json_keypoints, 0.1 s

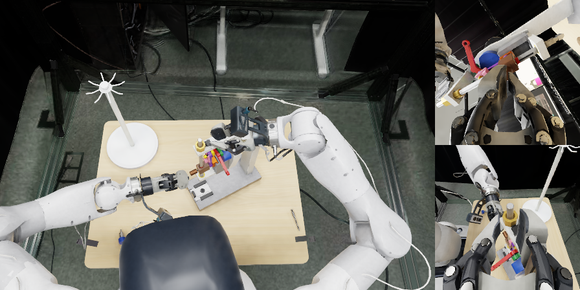R 430 -56 457, 4 96 -27, 100 -4 0, 22. L 401 27 245, 26 -96 -14, 45 24 -86, 0. Camera 17 -44 1255, 44 -3 -90, -1 -100 2
{"right": {"points": [425.2, -171.2, 489.3, 409.2, -54.7, 457.4, 450.7, -56.4, 457.4]}, "left": {"points": [369.7, 141.2, 261.4, 405.5, 29.0, 236.6, 396.6, 24.1, 253.8]}}

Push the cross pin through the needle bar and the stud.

{"right": {"points": [425.0, -171.2, 489.7, 408.8, -54.7, 457.7, 451.1, -56.5, 457.6]}, "left": {"points": [366.0, 150.2, 261.8, 401.5, 37.9, 236.7, 392.6, 33.0, 253.9]}}
